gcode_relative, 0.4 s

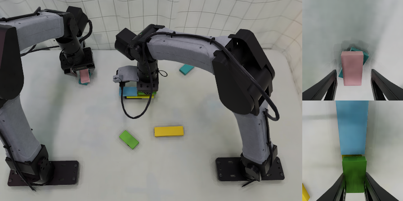R 270 -3 51, 1 1 -100, 100 -1 1, 30. L 348 227 38, 0 -1 -100, 23 -97 1, 55. Camera -89 2 716, 43 -2 -90, -2 -100 1

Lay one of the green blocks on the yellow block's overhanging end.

T1 G91 G1 X0.9 Y0.4 Z-4.4 A0.0 B0.0 C0.0 S0.0
T2 G91 G1 X1.0 Y0.4 Z-4.0
